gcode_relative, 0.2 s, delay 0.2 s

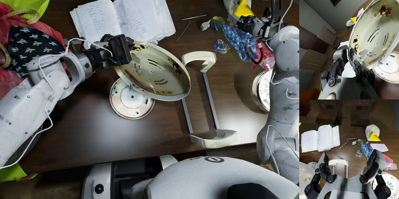R 560 -253 323, 82 10 -56, 14 -99 2, 120. L 470 119 266, 53 -82 -21, -76 -35 -54, 4. Camera 158 205 858, 22 -22 -95, -6 -97 22

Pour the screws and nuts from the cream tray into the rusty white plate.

T2 G91 G1 X-16.5 Y9.1 Z1.1 A-1.9 B-3.7 C0.4 S0.0
